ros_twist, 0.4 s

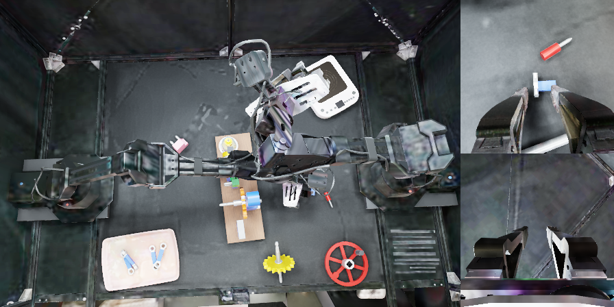R 149 -110 449, 85 -29 -44, -11 72 -68, 23. L -22 -221 27, -13 -69 -71, -98 20 -1, 23. Camera -158 24 1053, 23 -1 -97, -4 -100 0

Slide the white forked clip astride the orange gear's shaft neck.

right_twist: {linear: {x: 0.000, y: 0.000, z: 0.000}, angular: {x: 0.00, y: 0.00, z: 0.00}}
right_gripper: {position: 0.024}
left_twist: {linear: {x: -0.002, y: -0.016, z: -0.014}, angular: {x: 0.00, y: 0.00, z: 0.00}}
left_gripper: {position: 0.023}
